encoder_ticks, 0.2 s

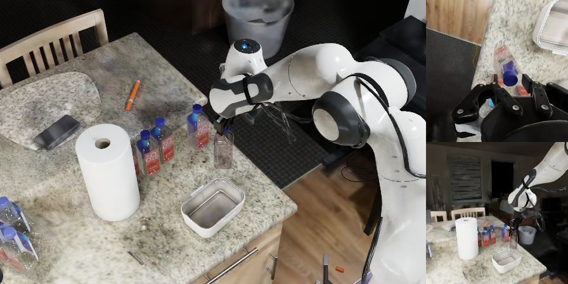R joints 2 26 -7 -110 12 145 -29, 664 -46 178, 17 5 -98, -28 96 0, 52. Camera -168 702 1365, 51 -43 -75, -64 -77 0
2069,2341,1970,793,2186,3701,1723,52

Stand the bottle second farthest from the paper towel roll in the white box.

2069,2341,1970,793,2186,3701,1723,12
